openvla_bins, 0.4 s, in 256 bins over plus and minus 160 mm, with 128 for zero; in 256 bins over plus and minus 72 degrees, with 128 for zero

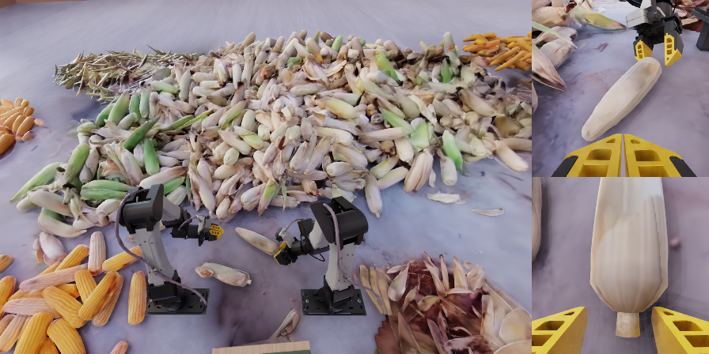R 56 326 902, -73 38 57, 43 -39 81, 46. L -192 238 900, 98 9 20, 6 76 -64, 0. Camera 943, -3 -63 -77

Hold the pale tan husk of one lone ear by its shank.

126 128 130 128 128 128 123 128 128 128 128 128 128 0
